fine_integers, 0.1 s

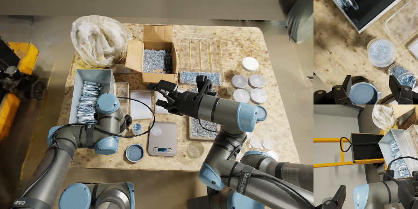R 326 34 408, 42 85 -33, -14 -29 -95, 88. L 286 181 93, 0 0 -100, 78 -62 0, 68. Camera -14 20 1003, 45 0 -89, 2 -100 1
32572,3371,40848,-18662,4335,-3104,8760,28597,18093,9321,28242,13683,-69,6819

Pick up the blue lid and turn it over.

32568,3371,40868,-18663,4332,-3108,8741,19985,15424,4585,28903,12233,-73,6780
